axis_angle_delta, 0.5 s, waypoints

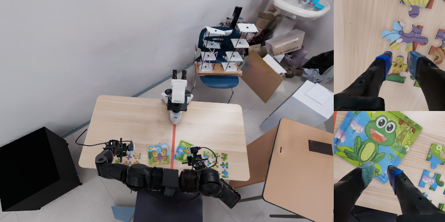R 197 -133 95, 49 11 -87, 23 -97 1, 20. L 208 328 37, 4 -19 -98, -98 -18 -1, 20. Camera -101 25 1319, 46 3 -89, 7 -100 1

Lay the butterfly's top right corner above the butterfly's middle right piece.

right position: 0.0 -0.1 0.0; rotation: 0.40 -0.89 0.23 0.3; gripper: 2.1
left position: 1.2 -12.2 0.5; rotation: 0.00 0.00 1.00 38.5
